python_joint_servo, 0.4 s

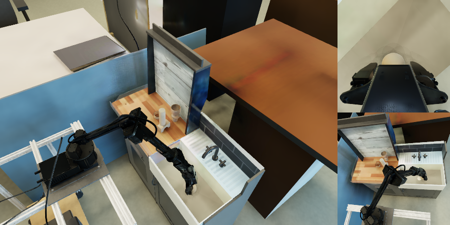R joints -38 55 -2 -2 21 6, 329 -256 38, 19 -17 -97, -66 -75 0, 55. Camera 11 -582 963, 37 58 -73, 85 -53 0
arm.servo_j([-0.656, 0.968, -0.028, -0.037, 0.369, 0.106])
arm.gripper.move(0.055)

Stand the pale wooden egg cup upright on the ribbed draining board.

arm.servo_j([-0.653, 0.898, 0.025, -0.022, 0.407, 0.105])
arm.gripper.move(0.056)
